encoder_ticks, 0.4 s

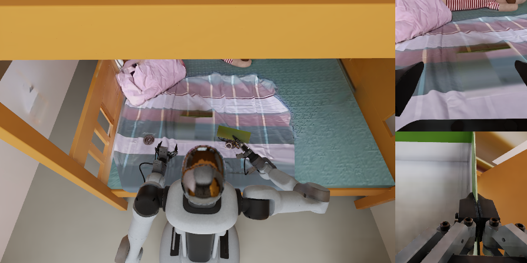R joints -38 25 -42 88 -57 -13 61, 464 -182 265, 64 71 30, -51 11 85, 2. L joints 99 -72 -31 -129 -13 12 -2, 423 220 222, 96 -13 -25, -14 -99 0, 98. Camera -198 4 1446, 50 3 -86, 5 -100 0
1611,2338,1571,3050,1405,1902,2740,2,3176,1233,1696,576,1899,2189,2021,98

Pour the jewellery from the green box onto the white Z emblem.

1594,2381,1567,2987,1363,1834,2808,0,3176,1233,1696,576,1899,2189,2021,98
